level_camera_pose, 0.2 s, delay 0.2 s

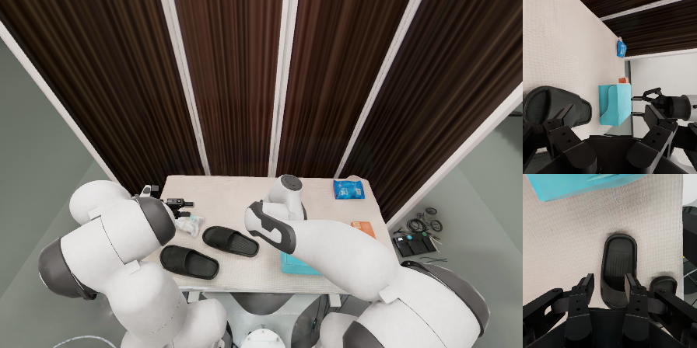R 25 853 447, -25 97 6, -30 -2 -95, 39. L -265 832 503, 91 36 20, 38 -92 -6, 85. Camera 1060, 3 76 65, 100 -3 0
R506713362475597506470498405039 L434708376591536520538408494085

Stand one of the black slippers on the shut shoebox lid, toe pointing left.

R496720366475597507470499405039 L419704380591535523537407496085
